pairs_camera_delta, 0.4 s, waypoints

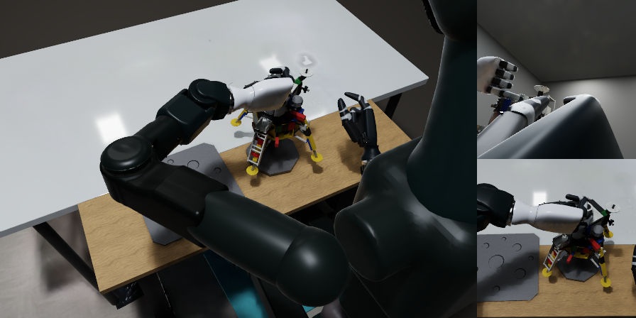R 257 -154 955, -59 -76 -29, 66 -65 36, 17, tips -31 63 213, -23 97 206, -28 67 143, -46 80 131, -69 89 130. L 103 -182 946, 43 -40 81, 89 33 -31, 28, tips 7 69 218, 1 117 214, 16 73 153, 34 84 140, 58 94 142. Camera 901, 0 -63 -78

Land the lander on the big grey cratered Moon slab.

R: position x=+0 y=+0 z=+0 grip=+6 thumb thumb_x=+0 thumb_y=+0 thumb_z=+0 index index_x=+0 index_y=-1 index_z=+0 | L: position x=+1 y=-12 z=-12 rotation rx=+1.1 ry=+0.8 rz=-0.5 grip=-28 middle middle_x=+0 middle_y=+0 middle_z=+0
